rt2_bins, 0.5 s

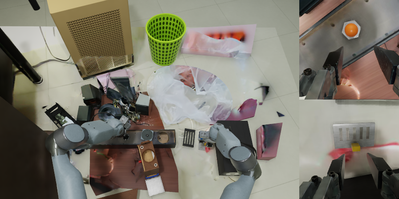R 541 -382 49, 9 -1 -100, 99 -10 9, 34. L 537 179 160, 15 -8 -99, -51 -86 -1, 43. Camera 74 -16 1528, 48 3 -88, 2 -100 -2

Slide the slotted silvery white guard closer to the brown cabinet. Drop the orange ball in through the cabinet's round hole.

0 128 128 128 128 128 128 170 138 129 128 126 128 131 145
